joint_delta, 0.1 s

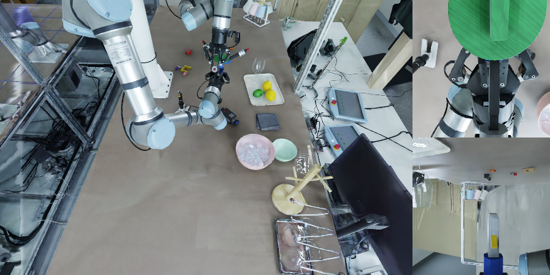R joints 39 -66 71 42 105 -153, 463 -167 269, 20 98 2, -98 20 0, 20. L joints -34 -175 -67 -93 -125 -153, 434 -279 364, -10 -39 -92, 97 -24 0, 29. Camera 439 -1150 1009, -3 58 -82, 100 6 0

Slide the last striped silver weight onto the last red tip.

R500500500500500500480 L496517483503496503471
